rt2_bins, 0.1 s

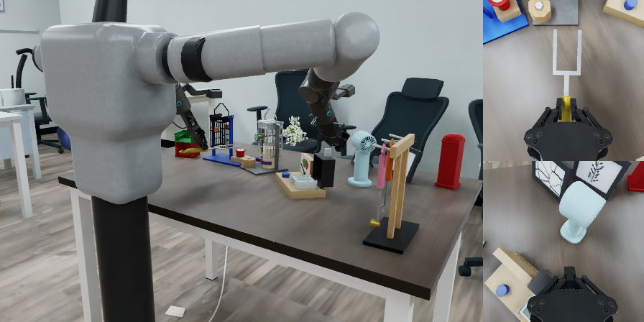R 551 -321 135, 64 -7 -76, -11 -99 0, 0. L 392 78 117, 41 -21 -89, -44 -90 0, 14. Camera -606 -781 417, 79 56 -26, 58 -81 0

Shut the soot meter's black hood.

0 126 130 128 128 128 128 255 128 128 128 128 128 128 255
